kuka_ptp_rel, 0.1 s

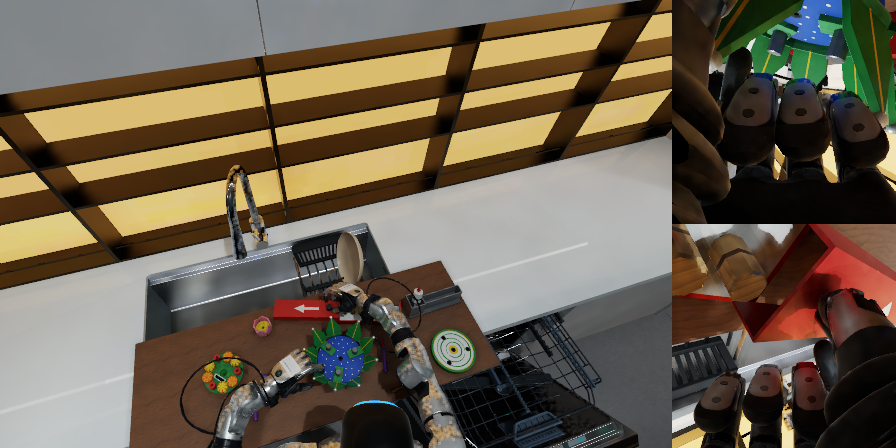R joints -78 -4 43 80 -9 -28 20, 408 90 76, -26 66 -70, -81 -54 -21, 24, tips 13 -88 144, 10 -123 142, 12 -90 92, 28 -90 92, 44 -95 87. L joints 21 56 24 -29 -4 -37 -34, 189 120 130, -1 -59 -81, 65 -62 44, 28, tips -8 92 136, -9 133 135, 0 97 84, 14 99 85, 28 102 82. Camera -56 61 1038, 63 1 -78, 1 -100 -1

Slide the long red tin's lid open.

R: PTP_REL {A1 -0.22, A2 -0.53, A3 -0.24, A4 -0.96, A5 0.30, A6 0.62, A7 0.74}
R: GRIP(27.7)
L: PTP_REL {A1 0.02, A2 -0.03, A3 -0.02, A4 -0.05, A5 0.05, A6 0.01, A7 0.03}
L: GRIP(26.3)
